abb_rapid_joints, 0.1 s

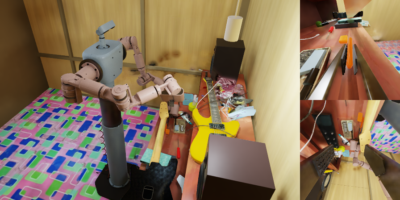R joints -4 81 21 -54 96 81 125, 522 -47 307, 2 52 -85, -99 -13 -11, 62. L joints -105 -89 113 -67 -82 61 96, 454 50 32, 12 -95 -30, -99 -9 -9, 11. Camera 781 -1244 1170, -28 78 -56, 94 34 0
T_ROB_R: MoveAbsJ [-3.8,81.4,20.7,-54.3,96.4,81.0,124.8], vmax, fine, tool0;
T_ROB_R: g_MoveTo 62.2;
T_ROB_L: MoveAbsJ [-104.7,-89.1,112.8,-67.4,-81.7,60.6,96.4], vmax, fine, tool0;
T_ROB_L: g_MoveTo 10.6;

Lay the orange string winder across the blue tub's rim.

T_ROB_R: g_MoveTo 61.6;
T_ROB_L: MoveAbsJ [-103.6,-84.3,103.2,-66.9,-91.0,68.5,94.6], vmax, fine, tool0;
T_ROB_L: g_MoveTo 0.0;
